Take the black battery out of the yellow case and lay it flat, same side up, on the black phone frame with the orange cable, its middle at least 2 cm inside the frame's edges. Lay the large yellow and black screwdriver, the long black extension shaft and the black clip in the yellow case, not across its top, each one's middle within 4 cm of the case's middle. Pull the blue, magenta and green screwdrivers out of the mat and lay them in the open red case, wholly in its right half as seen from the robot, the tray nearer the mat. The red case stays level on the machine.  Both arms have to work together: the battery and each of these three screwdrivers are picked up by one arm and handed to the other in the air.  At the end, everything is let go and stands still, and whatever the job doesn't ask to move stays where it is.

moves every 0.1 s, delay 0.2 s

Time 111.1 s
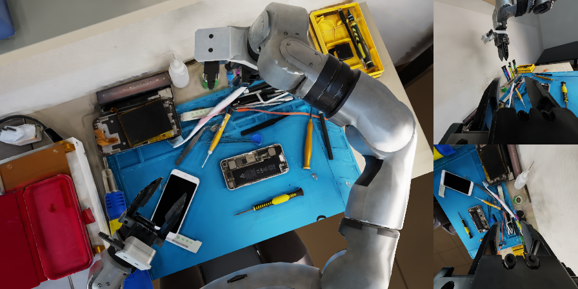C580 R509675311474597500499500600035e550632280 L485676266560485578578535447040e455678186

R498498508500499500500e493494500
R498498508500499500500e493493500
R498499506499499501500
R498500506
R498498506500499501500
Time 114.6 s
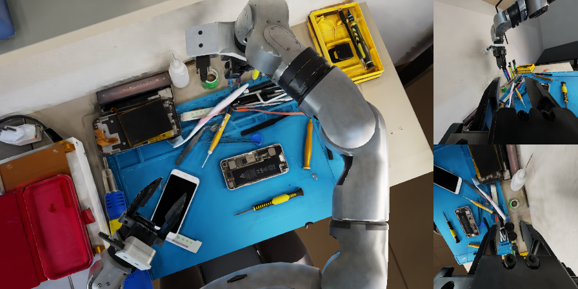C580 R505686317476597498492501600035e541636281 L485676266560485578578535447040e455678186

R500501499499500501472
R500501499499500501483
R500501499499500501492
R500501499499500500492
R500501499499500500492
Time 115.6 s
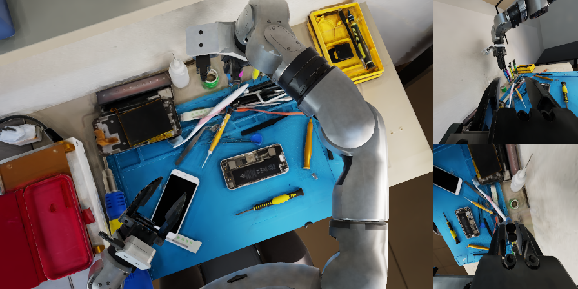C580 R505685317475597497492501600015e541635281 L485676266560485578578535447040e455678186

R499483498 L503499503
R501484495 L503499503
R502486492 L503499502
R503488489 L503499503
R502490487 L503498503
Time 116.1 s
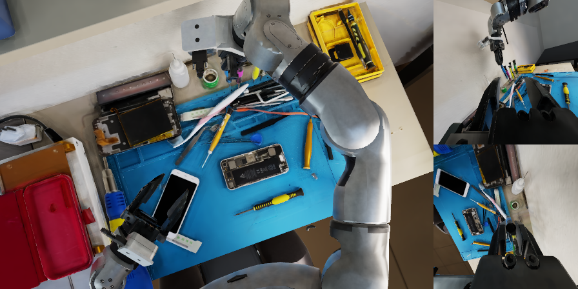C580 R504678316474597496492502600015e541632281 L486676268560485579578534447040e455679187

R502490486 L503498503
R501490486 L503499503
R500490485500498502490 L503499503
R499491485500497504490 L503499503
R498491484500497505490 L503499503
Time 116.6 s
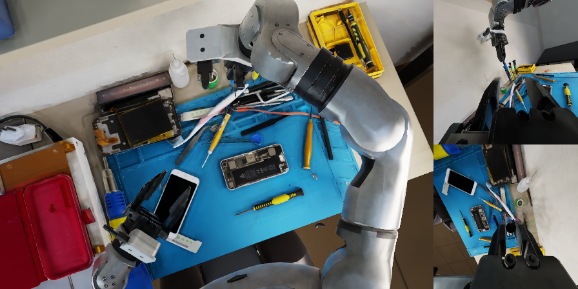C580 R506675310475597496492502600015e547628280 L487676269560485579578534447040e455680188

R496492484499496506490e513494495 L504498504
R495494483498495508490 L504498504
R495495483497495509490 L504498503
R494496483497494510490 L503499503
R491494483498493511490 L503498503
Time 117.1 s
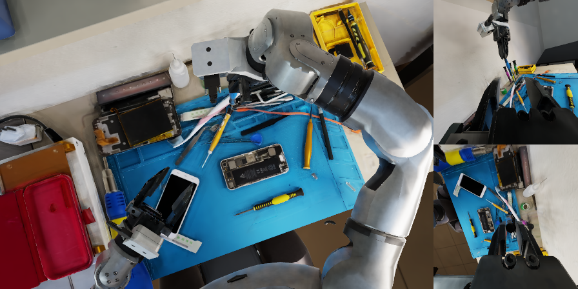C580 R506672304468594493488504599015e553627278 L488676270560485579578534447040e455681189

R491494484498492512490 L503498503
R490494483497492513490 L503499503
R490494484497492514490 L504498503
R490494483497492514490 L504498504
R490493484498492513490 L504498503
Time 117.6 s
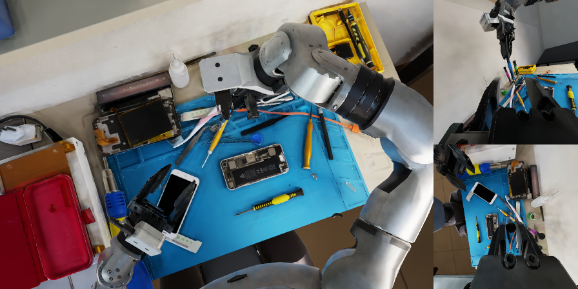C580 R505671297455588484478507597015e559629277 L489675271560485579578534447040e455681190

R490493484498492513490 L503499503
R492494489499494510490 L503499502
R494494490499495509490 L502498502
R494494490499495509490 L502499502
R494495490498495509490 L502498502
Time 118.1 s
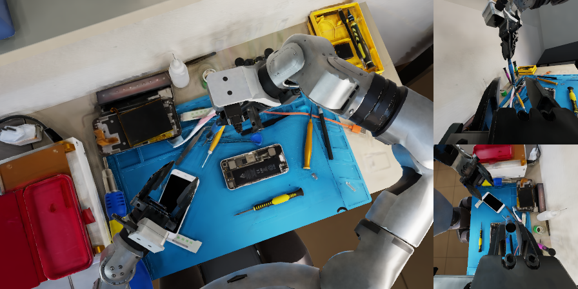C580 R502670291443578475468507594015e564632275 L490675272560485579578534447040e456682191

R494495490498495509490 L502498502
R494495491499496508490 L502498502
R495495492499496507490 L502498502
R495495492499497507490 L502499501
R496496495499498505490 L502499501
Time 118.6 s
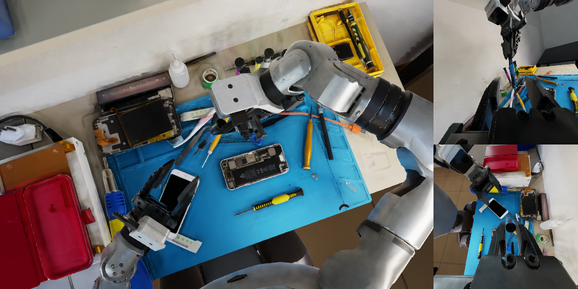C580 R501669287437571469462507592015e566634274 L490675273560485579578534447040e456682192

R497496495500498505490 L502498501
R497496495500497505490 L502498501
R497496494499497505490 L502499501
R497496495499497505490
R497496495499498505490
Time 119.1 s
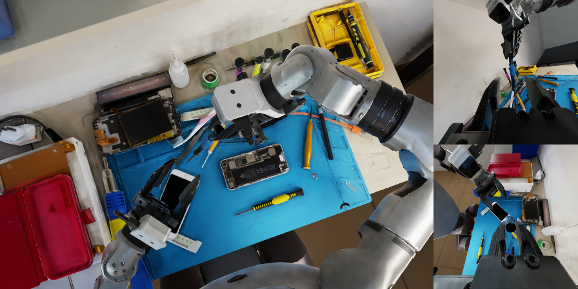C580 R500669284434567466458505591015e567635274 L491675274560485579578534447040e456682192

R497496495499498504490 L500500501
R497496495499498504490
R497496495499498504490 L501500501
R497497495499498505490
R497496495499498505490e502508499 L501500501
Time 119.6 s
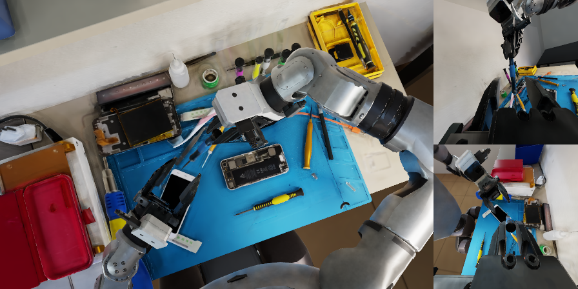C580 R499668283432563463456505590015e568636274 L491675274560485578578535447040e456683193

R497496495500498505490
R497496496501498504490 L501499501
R498496496501497504490 L501500501
R499497498500498503490
R499498499
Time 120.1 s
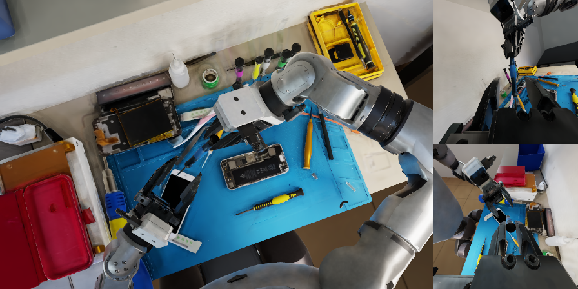C580 R498668281429558460453504588015e568638273 L491675274560485579578534447040e456683193

R499498500
hold
hold
hold
hold
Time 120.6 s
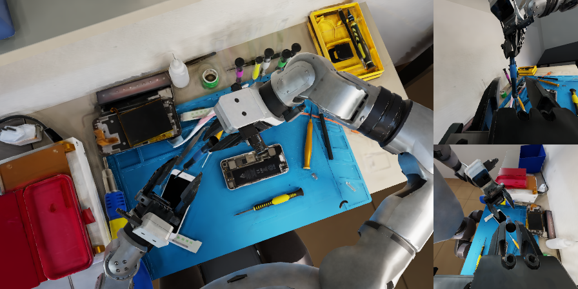C580 R498667280429557459452504588015e568638273 L491675274560485579578534447040e456683193

hold
hold
L502500502499500499500
L504500504499499499500
L506500505
L506501505499498499500
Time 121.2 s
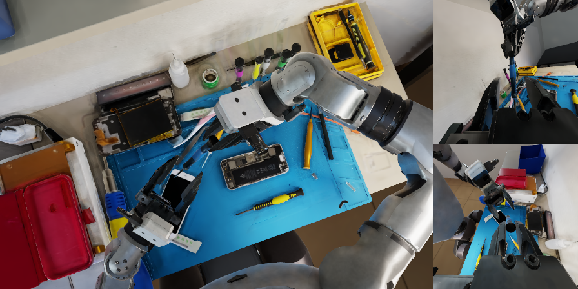C580 R498667280429557459452503588015e568639273 L492674275560485579578534447040e456683194

L505501504
L505501504499498499500
L504501503
L504500503
L503500503
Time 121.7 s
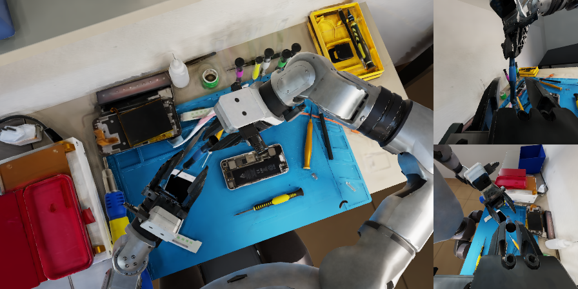C580 R498667280429557459452503588015e568639273 L494674277557485580580532449040e458685195

L504499504
L504500504
L504500504
L504500504
L504501504
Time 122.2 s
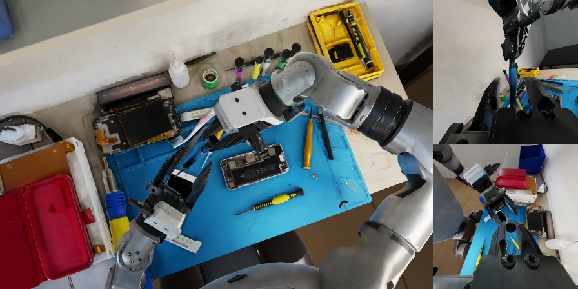C580 R498667280429557459452503588015e568639273 L495674279557484581580532449040e459686197

L504501504
L503502503
L501502502499499500466
L500502501499500500466
L500501500499500500479
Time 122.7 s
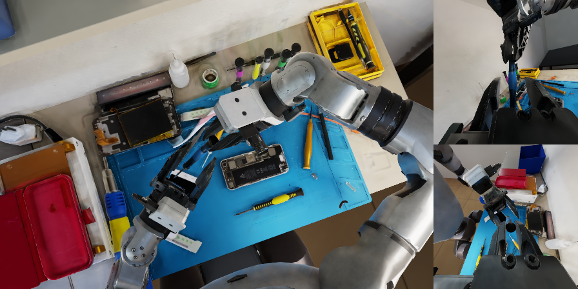C580 R498667280429557459452503588015e568639273 L497674280557484581580532449034e459686199

L501501500499500500495
L501501500500500500495
L501500500500500500495
L500500500
hold
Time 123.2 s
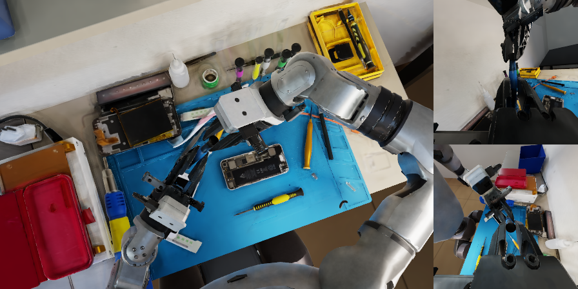C580 R498667280429557459452503588015e568639273 L497674280557485581580532450012e459687199

hold
hold
R500500499500500500521
R500500499500500500521
R500500500500500500517
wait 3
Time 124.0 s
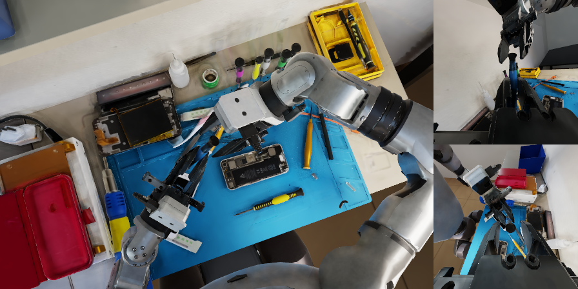C580 R498667280429557459452503588035e568639273 L497674280557485581580532450012e459687199

hold
R503498501 L496501498499499500490
R505496502 L491502496497498499490
R507494504 L486502495496497499490
R507494505500501499500 L484500495495496498490
R508494507 L483500495494495498490
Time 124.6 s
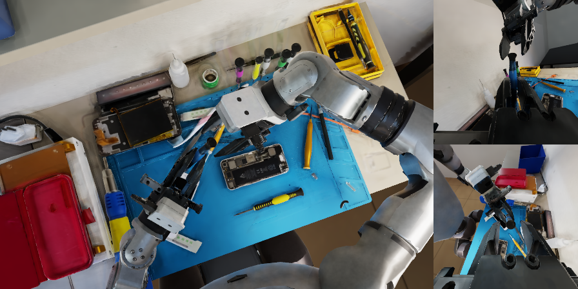C580 R499666280429557459452503588036e569638273 L495675279556487582581531450012e459686197

R508494508501501498500 L482500495493494497490
R508495509501502497500 L482499495493494497490
R508496510502502496500 L482499496493494497490
R508500511502503495500 L482498496493493497490
R507502512502503494500 L481498496492493497490
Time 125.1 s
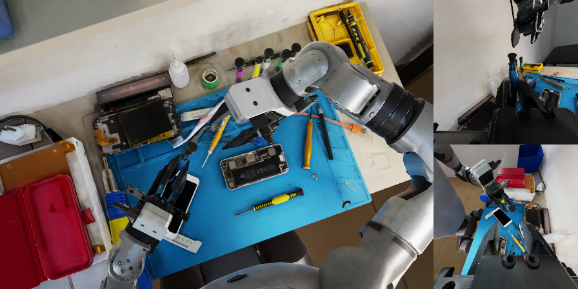C580 R502664283430559460453504588036e569637272 L488675277549493587585524454012e457683192

R507504512502504493500 L482499496492493497490
R506505512501505493500 L482499496492493497490
R506506512501505493500 L482499496492493497490
R505506512501504492500 L481499495492494498490
R505506512502504492500 L482499495492494498490
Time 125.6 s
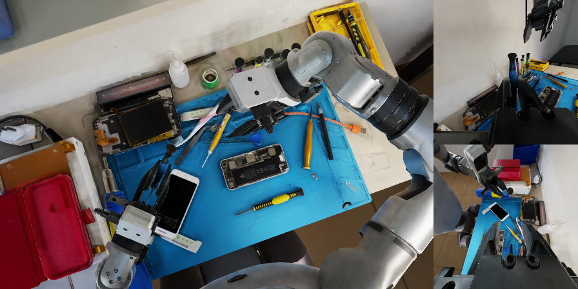C580 R504664288432565465457504590036e569635273 L481675275540501592590515460012e456680188

R505506512502505492500 L482500495492493498490
R506506512502505492500 L482500495492493497490
R505506512502505492500 L481500495492493497490
R506506513502504492500 L481500495492494498490
R506506513502505492500 L482500495492493498490
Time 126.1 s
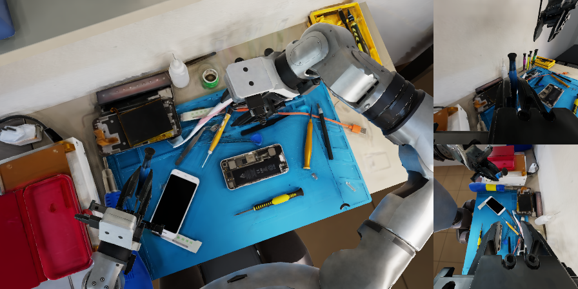C580 R505666292437572471463505593036e567634274 L474675273532510594594507468012e454677185

R506506513502505492500 L482500495492493498490
R506506512502505492500 L482500495491493498490
R506506512502505491500 L481501495491493498490e489484495
R506505513502505491500 L481502494491493498490e489483494
R506505513502505492500 L481503494492493497490
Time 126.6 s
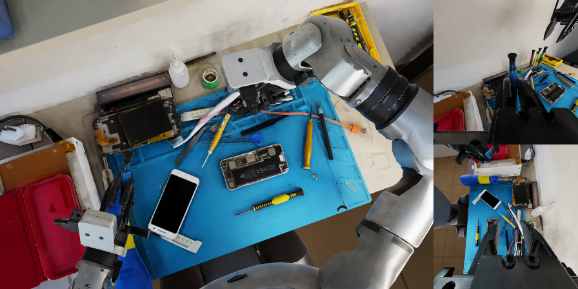C580 R507668297444579477469505595036e564632275 L466675271523519595597501476012e452673183

R507506513502505492500 L481502495492493497490
R507506513502505492500 L481503494492493498490
R506505513502504492500 L480504494491493498490
R506505513502504492500 L480505494491492498490
R506505513503505492500 L480505494491492498490e492483497
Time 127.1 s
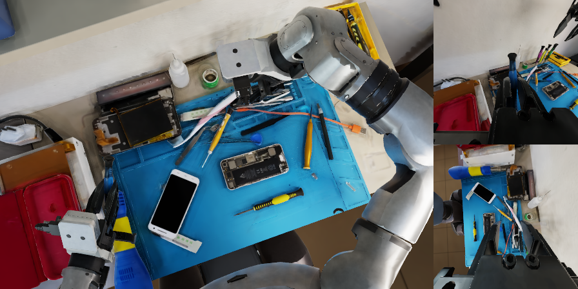C580 R508670302451585483475505597036e561631277 L460676268516529594599494485012e449668181

R506505514503505492500 L480507494491492498490e493483496
R506505514502505492500 L479506494491492497490
R505505514502504493500 L479504495493491497490
R505504514502504493500 L479506494492492498490
R505504513503504493500 L480507494492492498490
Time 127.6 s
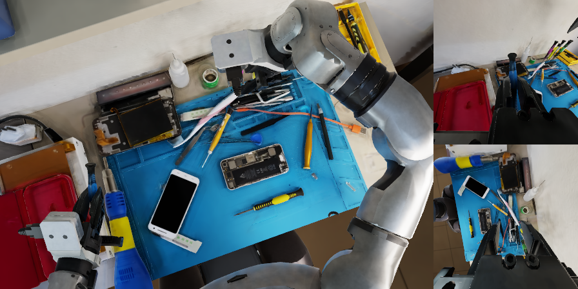C580 R509672307459590488481505598036e557631278 L453678265508541591599489496012e446662180

R504504513503504493500 L481507494492493499490
R504503510502503495500 L485505496494494499490
R503502509502503495500 L486504496494495499490
R504501509502503496500e492493501 L486505496494494499490
R503502509502502495500e491493501 L485505496494494500490
